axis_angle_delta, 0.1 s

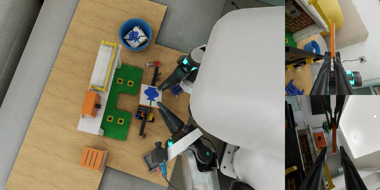R 211 -33 194, 51 77 38, -20 -33 92, 21. L 199 15 210, 84 -55 -1, -20 -33 92, 6. Camera 202 130 955, 6 -17 -98, -94 -34 0

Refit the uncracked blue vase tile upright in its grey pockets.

right position: 0.1 0.1 0.1; rotation: 0.44 -0.90 0.01 0.2; gripper: 2.2
left position: 0.0 0.0 0.0; gripper: 0.0
